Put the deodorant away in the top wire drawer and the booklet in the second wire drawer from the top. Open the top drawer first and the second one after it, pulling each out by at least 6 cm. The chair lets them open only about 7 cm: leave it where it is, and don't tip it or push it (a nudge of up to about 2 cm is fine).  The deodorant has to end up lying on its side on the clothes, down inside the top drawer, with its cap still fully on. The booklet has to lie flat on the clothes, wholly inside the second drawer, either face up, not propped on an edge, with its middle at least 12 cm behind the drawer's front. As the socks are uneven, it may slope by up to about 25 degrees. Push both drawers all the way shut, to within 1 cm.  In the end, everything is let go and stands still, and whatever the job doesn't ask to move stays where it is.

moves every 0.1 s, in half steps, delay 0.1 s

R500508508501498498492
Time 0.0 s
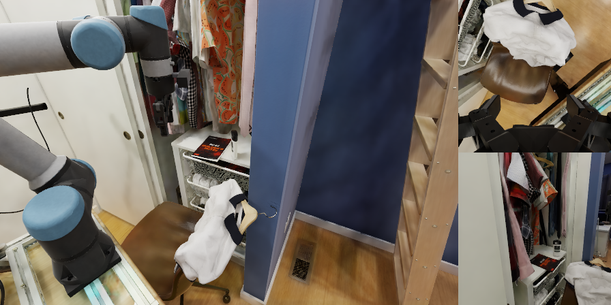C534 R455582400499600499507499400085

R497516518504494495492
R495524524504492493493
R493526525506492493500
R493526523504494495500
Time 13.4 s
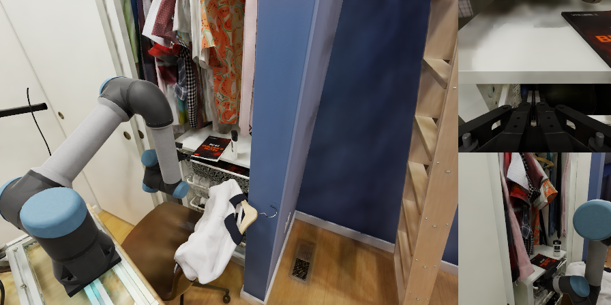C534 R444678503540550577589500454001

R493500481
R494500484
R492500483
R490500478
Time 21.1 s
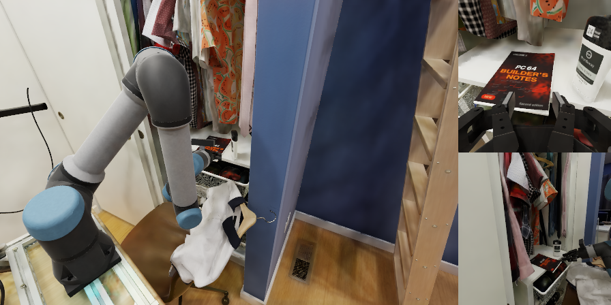C534 R480648465514543589599502484049

R535490485503496497500
R535490485503496497500
R535490485502494499500
R526490489
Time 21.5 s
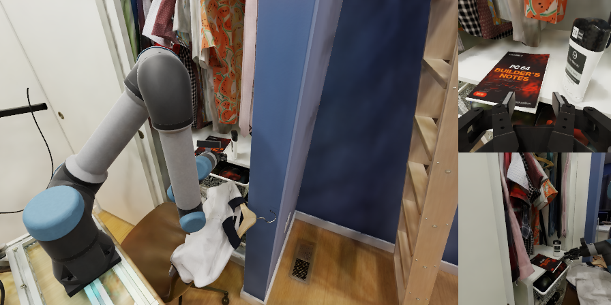C534 R485647463511541590599501487049

R526490491501496498510
R529492492501496498510
R537490488502494499509
R537490488502496499500
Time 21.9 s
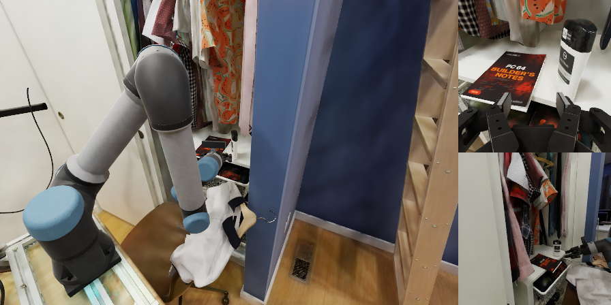C534 R489647461508541591600501490059

R537488488503496497500
R536490490503496497500
R534490489502494499500
R530490490
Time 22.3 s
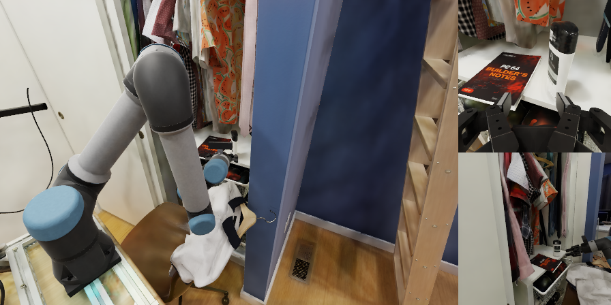C534 R494646459505540592600501494059

R528490496501496498506
R527492500503496497506
R527492501503496497506
R525492501
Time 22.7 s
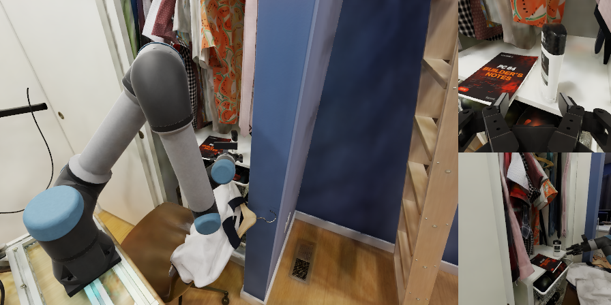C534 R498645459503539592600501497065

R520494502
R520494502501498498500
R518494501
R516494501
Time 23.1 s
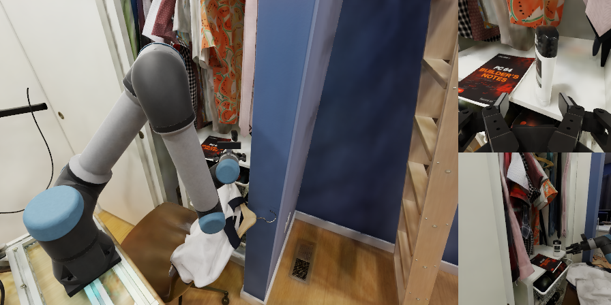C534 R501645460502539592600500498065

R515494500502498501500
R515494500
R515494500
R513494499
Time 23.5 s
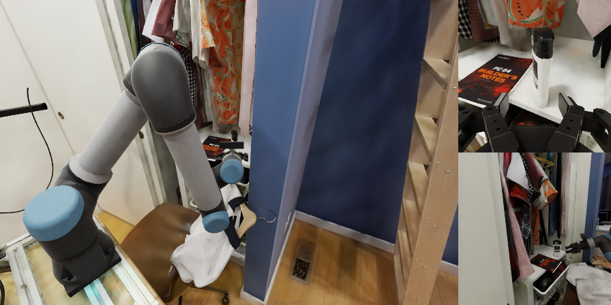C534 R503645460500538592600501500065

R513496499
R513496499
R513496499501498498500
R511496499
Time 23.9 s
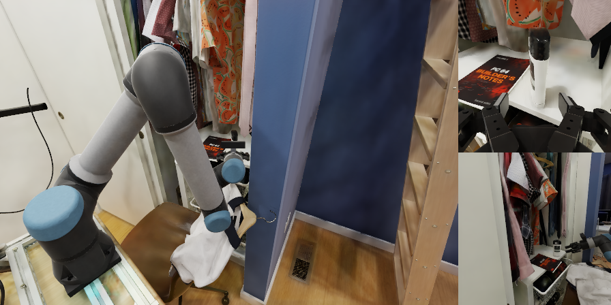C534 R504645460500538592600501500065

R511496499
R511494499
R511494499
R511496499
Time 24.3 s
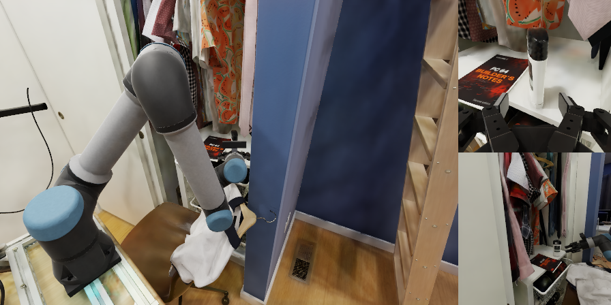C534 R505645461499538592600500501065

R511496499
R511496499
R511496499502498501500
R511496499
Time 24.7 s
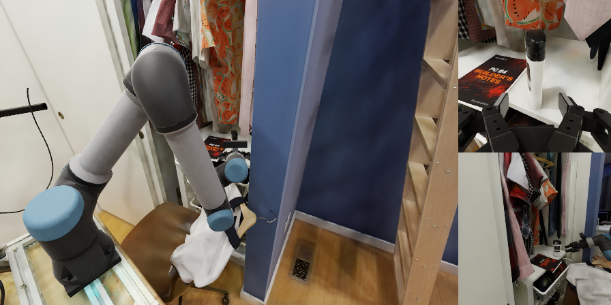C534 R506644461499538593600500501065

R509496498
R507498498
R505498497
R505498497
R503498497
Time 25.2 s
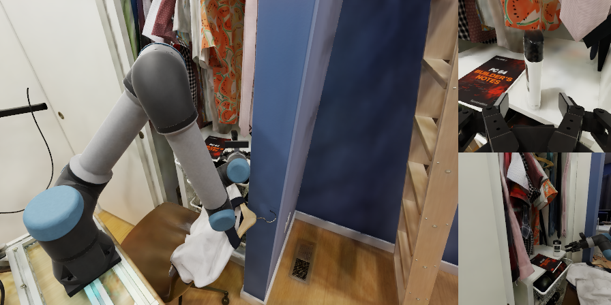C534 R507644461498537593600500502065

hold
hold
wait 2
R501502511
R500508523
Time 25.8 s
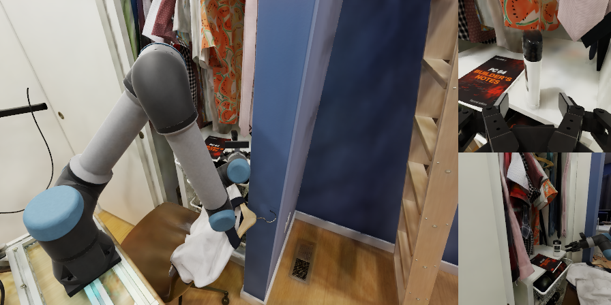C534 R507644461498537593600500502065

R499512531
R497514532
R496514528
R495514530
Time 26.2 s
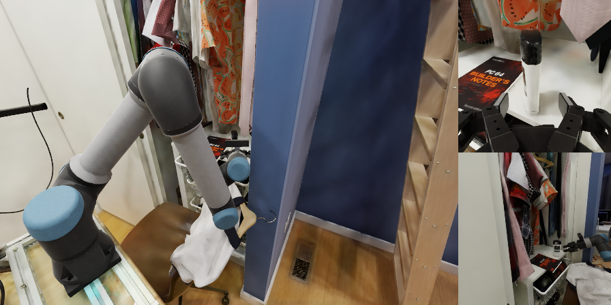C534 R507645465498537593600500502065

R496514528
R495514530
R495514526
R495514524
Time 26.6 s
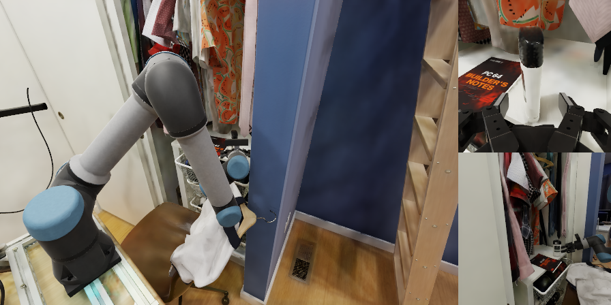C534 R507647470498537593600500502065

R496512522
R497510516
R496508515
R496508513
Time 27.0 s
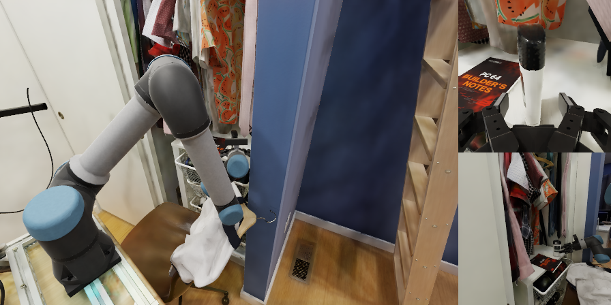C534 R507648473498537593600500502065

R495508517
R497508516
R497506512498500499460
R496506505498500499460
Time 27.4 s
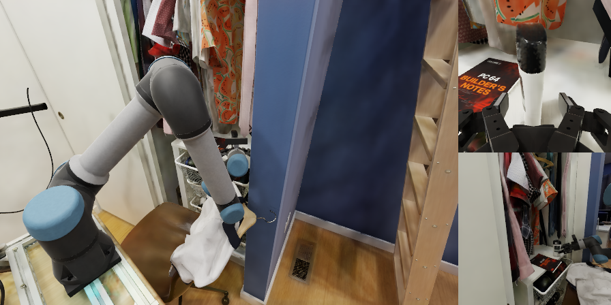C534 R507649475498537593600500502064

R495504503500500500460
R495504503500500500460
R497504503500500500466
R497504503500500500475
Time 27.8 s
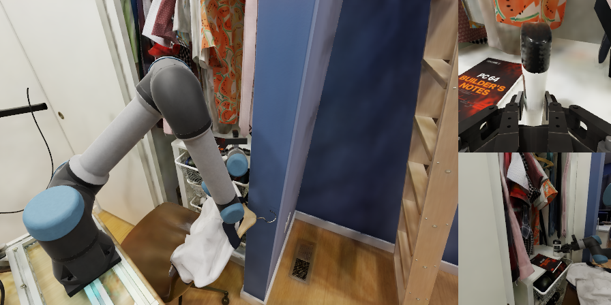C534 R507649475499537593600500501026

R498504501499500502475
R498504501499500502475
R498504501
R498504501
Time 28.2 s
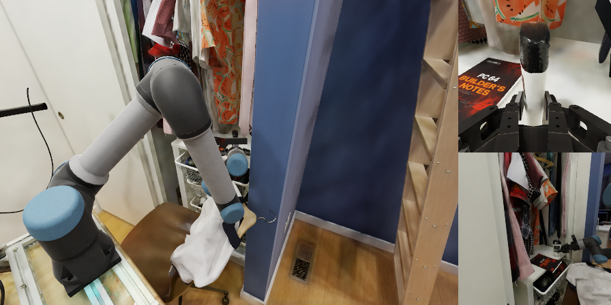C534 R507649475499537593600500501025

R498504501
hold
R496494499
R495486496
R493478494
R494474492
R497480495
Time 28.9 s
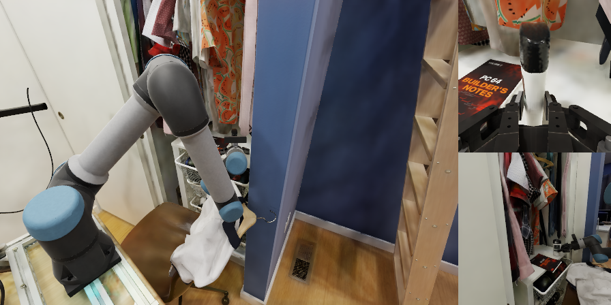C534 R506647475499538593600500501025

R499488496
R501496498
hold
R502496499
R502496499
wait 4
R495500490496498493490
R487502480492498485490
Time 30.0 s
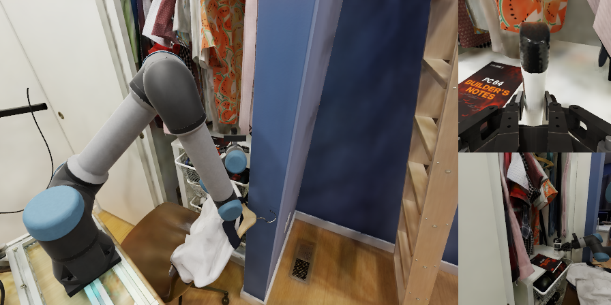C534 R505645474499538593600500501025

R483504472488498478490
R484504475489500480490
R484502475489500480490
R484502475489500482490
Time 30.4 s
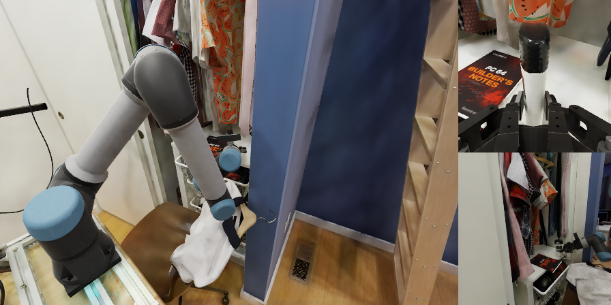C534 R503646470502544590599488503025

R483504472489500480490
R484504475490498483490
R484504475491498481490
R484504475489498480490
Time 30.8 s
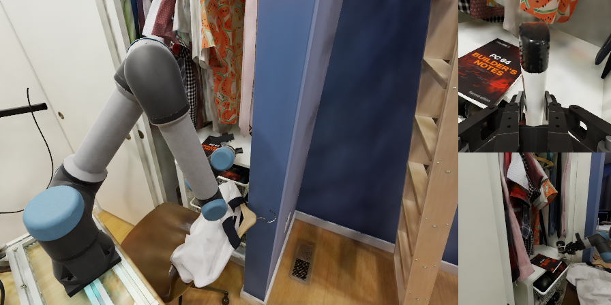C534 R500646465507549587597477505025

R483504472488500478490
R484504475489500482490
R484504475489500480490
R483506474487500480490
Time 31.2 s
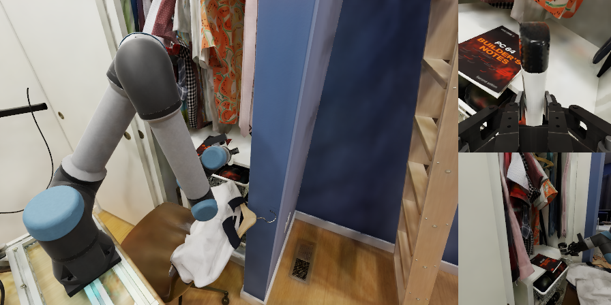C534 R497647461513553584594466507025

R481506472486498477490
R485504479490498483490
R485506481489498480490
R485510481486500475490
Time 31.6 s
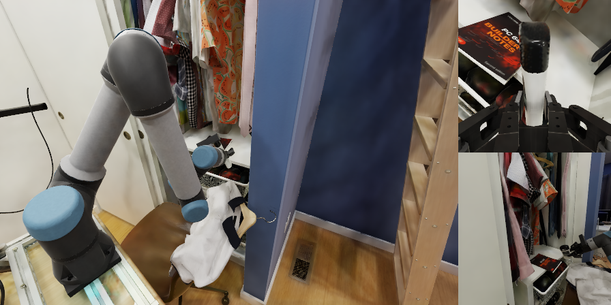C534 R494648456520557580589455511025

R485512481484500475490
R485516485483498472490
R485522487482498468490
R485528487478496462490
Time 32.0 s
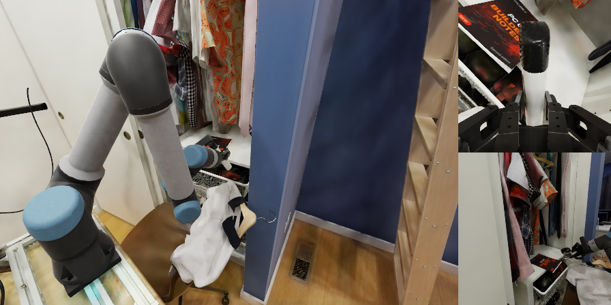C534 R492649453530560574580442516025

R484530489478498462490
R486530492477496464490
R484530491479498465490
R486530492477496464490
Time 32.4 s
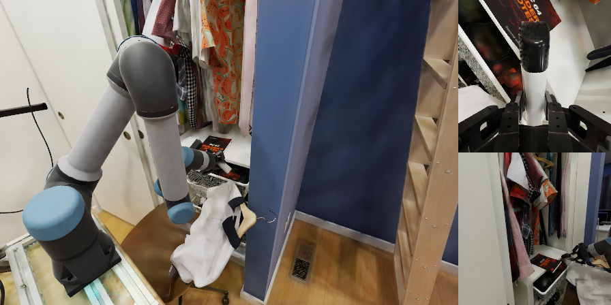C534 R491654451544561566563427526025

R484532491478498462490
R486532492478498462490
R486530492478498462490
R494530500480498467490
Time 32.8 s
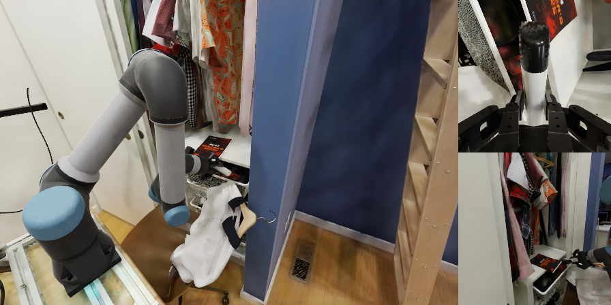C534 R489658449557557558544418537025

R499532510482498470490
R501524511489498482490
R504520516493498490490
R507516519
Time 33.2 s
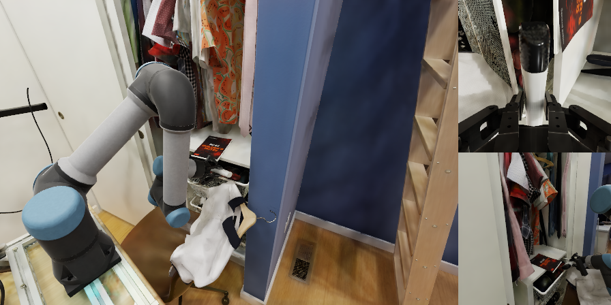C534 R489663450566553554530416545025

R513520527497500495490
R512520524495500494490
R510520522495500494490
R509518519
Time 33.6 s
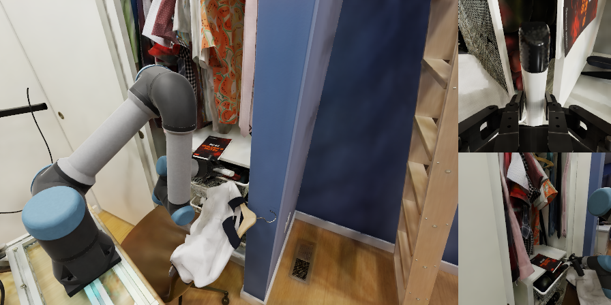C534 R491665454568551553527416547025

R509518519499498498490
R508518521
R507518519
R505514518498500499490
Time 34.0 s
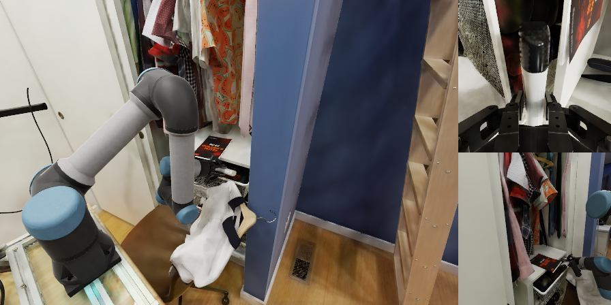C534 R494667457568551553526416548025

R504514516
R504514514
R503514511
R503512511
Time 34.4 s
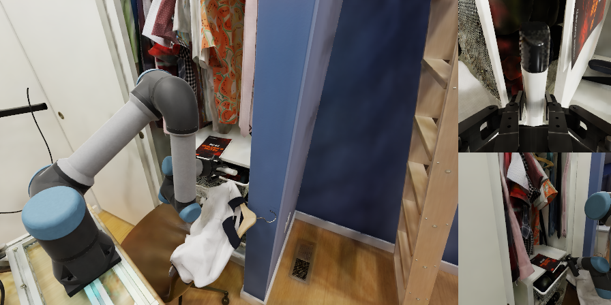C534 R495668459569550552525416548025

R503510511
R503510511
R502510509
R500510508
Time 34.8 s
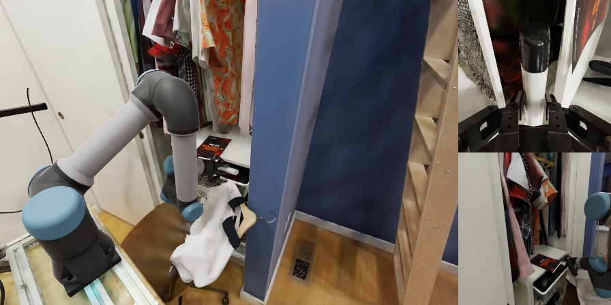C534 R496669461569550552525416548025

R498510506
R498510508
R500510506
R500510506
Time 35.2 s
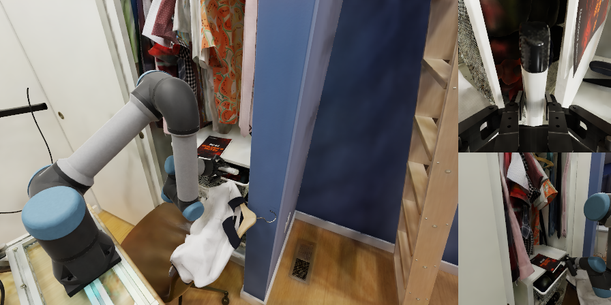C534 R497670462569550552525416548025

R500508506
R498508506
R498508506
R500508506
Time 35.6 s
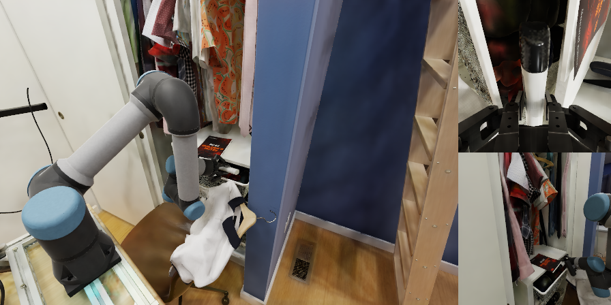C534 R497670463569551552525416548025

R500508506
R500508506
R498510506
R498510506
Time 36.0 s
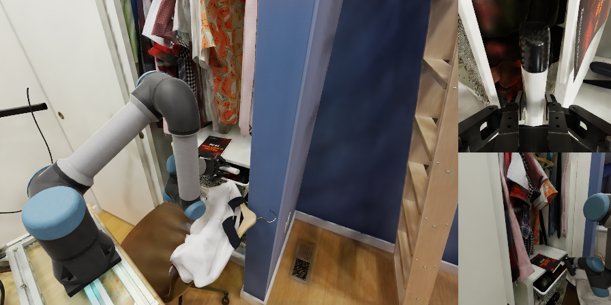C534 R498670464569550552525416548025

R498510506
R499508504
R497508503
R496506501
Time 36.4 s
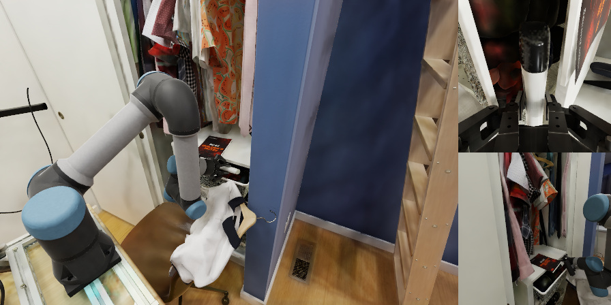C534 R498671464569550552525416548025

R496506501
R498504501
hold
hold
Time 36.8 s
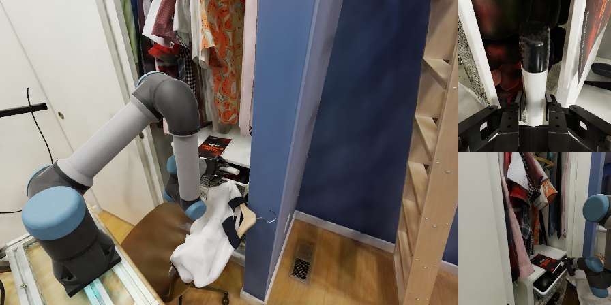C534 R498671464568551552525416548025

hold
hold
R500500500499500498514
R500500500499500498507
R500500500498500499507
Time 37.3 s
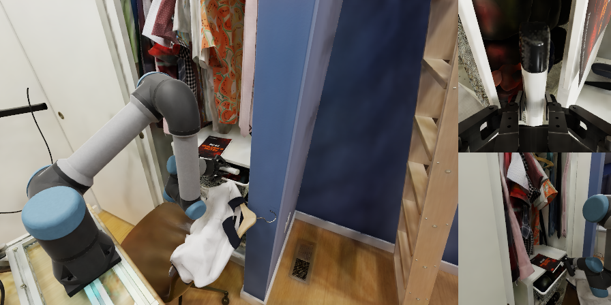C534 R498672464569551552525416549028

hold
hold
hold
hold
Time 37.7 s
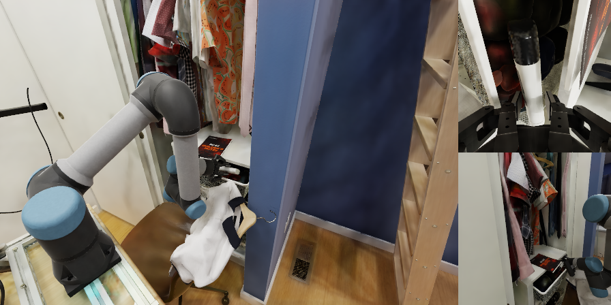C534 R498672465569551552525417549032

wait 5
R495492490
R489486480
R485480473
R487478473
R482482476502500499500
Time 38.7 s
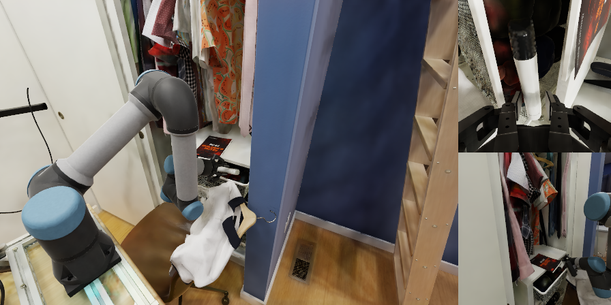C534 R496669461568551552525417549032

R478488481505502497500
R473492484506502495500
R475496485
R473500486503502497508
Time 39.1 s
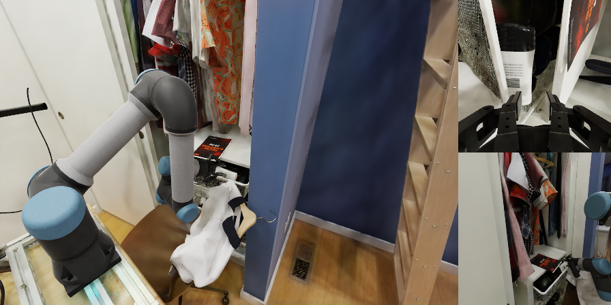C534 R492667458570549553524415547032

R470502489505502497508
R465504490505502497508
R465504490505502497500
R465504490505504497500
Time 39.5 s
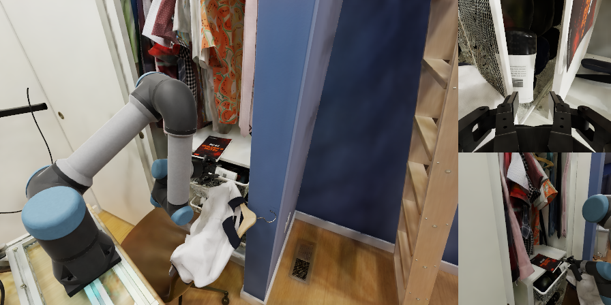C534 R487666456572545553522413544040

R471504492505502497500
R472510496505502497505
R471516498505502497505
R466520501507504496505
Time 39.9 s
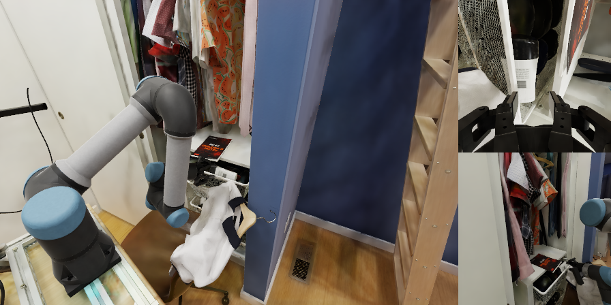C534 R482666455573542553521411541043

R469520499507504496500
R468520501508504494500
R479514500505502497500
R480516503506502495500
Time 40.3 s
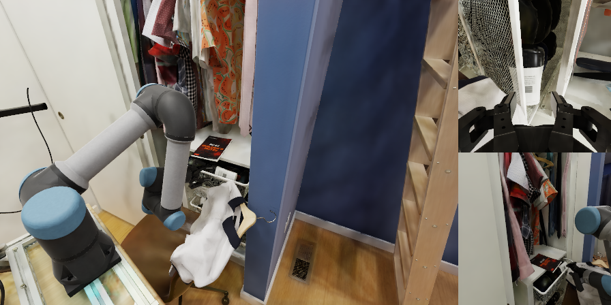C534 R476669455576537553519409537046

R482520505505502497500
R477526506507504496500
R479524507507504496500
R480524505506502495500
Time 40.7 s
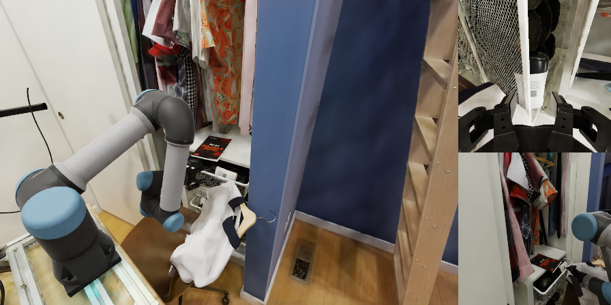C534 R473672456578533553517407533046

R482522505505502497500
R484518504
R491518504502502499500
R495518503
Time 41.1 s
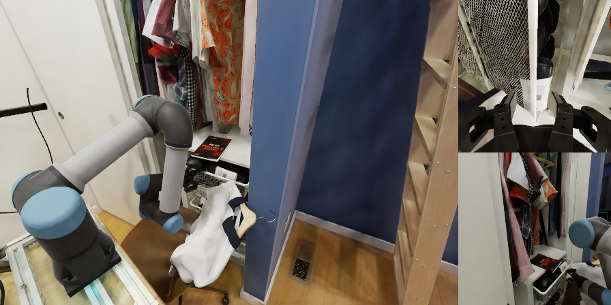C534 R470675456579531553516406530046

R498520501
R496518501
R496518501
R496516501
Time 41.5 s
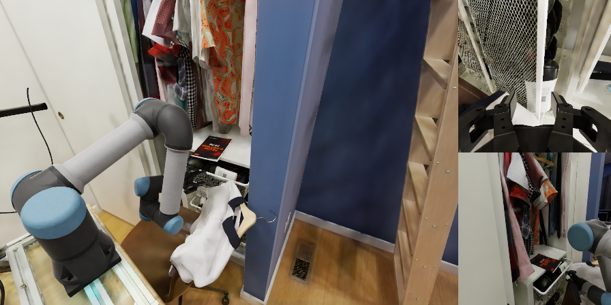C534 R470678457580530553515406530046

R498514501
R498512501
R498512501502500499500
R496512501
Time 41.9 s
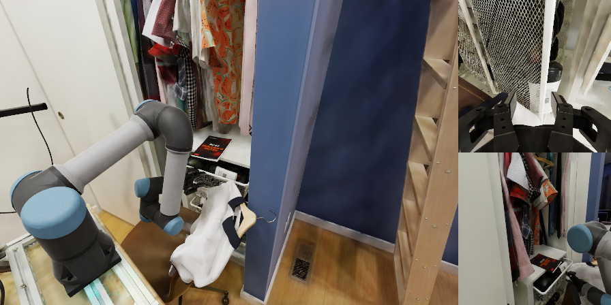C534 R470680457580530553515406530046

R496512501
R498510501
R498510501
R498510501
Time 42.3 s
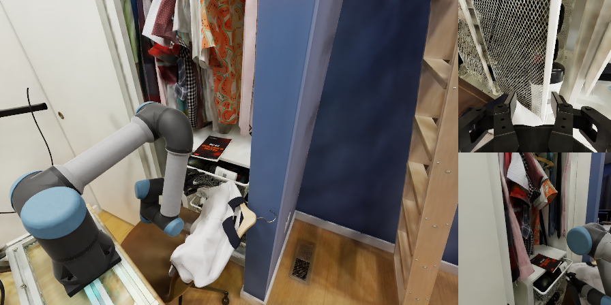C534 R469681457580529553515406529046

R498510499
R498510499
R498510499
R498510501
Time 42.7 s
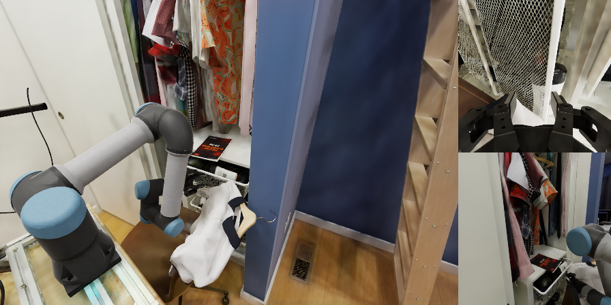C534 R469682457580529553515406529046

R498510501
R498510499
R498512499
R498510499
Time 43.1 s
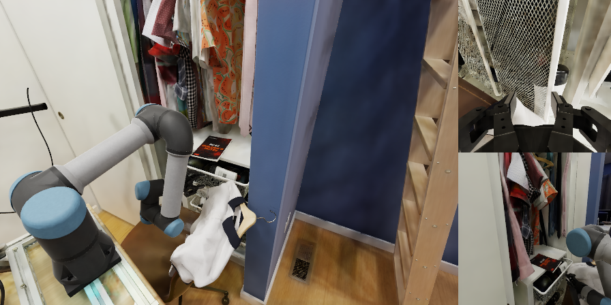C534 R469683457580529553515406529046

R498508499
R498504499
R498504499
hold
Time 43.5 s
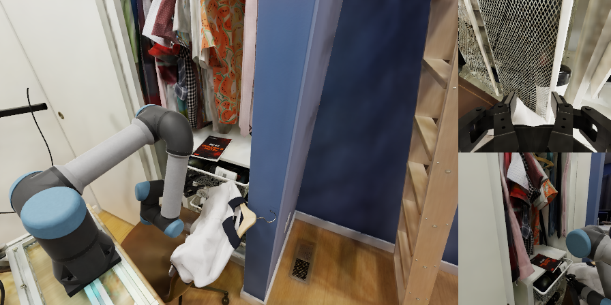C534 R469684457580529553515406529046

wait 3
R507502510
R513504520
R519506528
R519504528
